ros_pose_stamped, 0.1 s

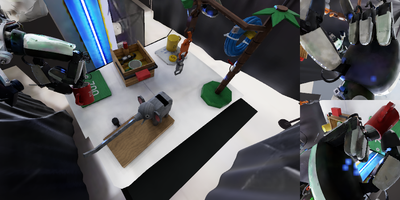R 364 -215 93, 12 -7 -99, -25 -97 3, 2, tips 16 85 74, 15 57 77, 15 73 13, 34 72 4, 50 73 -9. L 451 211 217, 48 -47 -74, 43 -61 66, 32, tips 35 -104 68, 35 -45 70, 19 -73 9, 32 -72 -5, 47 -70 -19. Camera 668 -182 402, -41 33 -85, 60 80 2
right_pose: {position: {x: 0.3641, y: -0.2146, z: 0.0934}, orientation: {x: 0.989, y: -0.127, z: 0.065, w: 0.026}}
right_gripper: {position: 0.0022}
right_thumb: {thumb_x: 0.0162, thumb_y: 0.0855, thumb_z: 0.0737}
right_index: {index_x: 0.0153, index_y: 0.0571, index_z: 0.0767}
right_middle: {middle_x: 0.0149, middle_y: 0.0732, middle_z: 0.0126}
right_ring: {ring_x: 0.0342, ring_y: 0.0718, ring_z: 0.0037}
right_little: {little_x: 0.0502, little_y: 0.0733, little_z: -0.0089}
left_pose: {position: {x: 0.4509, y: 0.2109, z: 0.2174}, orientation: {x: 0.883, y: 0.302, z: 0.164, w: 0.320}}
left_gripper: {position: 0.0322}
left_thumb: {thumb_x: 0.0354, thumb_y: -0.1042, thumb_z: 0.0675}
left_index: {index_x: 0.0345, index_y: -0.0448, index_z: 0.0698}
left_middle: {middle_x: 0.0187, middle_y: -0.0726, middle_z: 0.0093}
left_ring: {ring_x: 0.0316, ring_y: -0.0716, ring_z: -0.0047}
left_little: {little_x: 0.0467, little_y: -0.0703, little_z: -0.0186}

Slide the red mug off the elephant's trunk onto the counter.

right_pose: {position: {x: 0.3442, y: -0.2027, z: 0.0884}, orientation: {x: 0.983, y: -0.184, z: 0.001, w: -0.005}}
right_gripper: {position: 0.0000}
right_thumb: {thumb_x: 0.0162, thumb_y: 0.0857, thumb_z: 0.0738}
right_index: {index_x: 0.0153, index_y: 0.0570, index_z: 0.0767}
left_pose: {position: {x: 0.4509, y: 0.2108, z: 0.2174}, orientation: {x: 0.883, y: 0.302, z: 0.164, w: 0.320}}
left_gripper: {position: 0.0368}
left_thumb: {thumb_x: 0.0355, thumb_y: -0.1037, thumb_z: 0.0675}
left_index: {index_x: 0.0345, index_y: -0.0453, index_z: 0.0696}
